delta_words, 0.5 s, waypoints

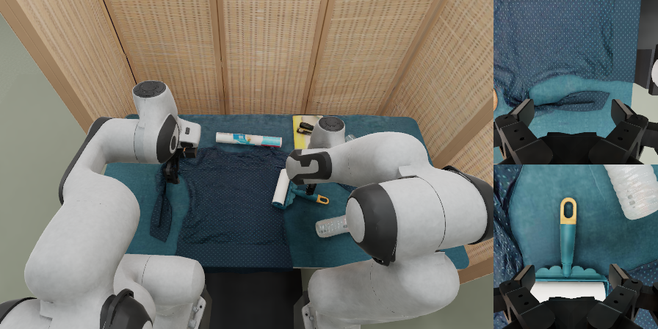R 232 966 548, 0 100 0, -26 0 -97, 85. L -207 785 493, 0 100 1, -5 1 -100, 85. Camera 1100, 0 84 54, 100 0 0

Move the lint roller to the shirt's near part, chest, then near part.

R left 6 down 28 away 10 cw 1
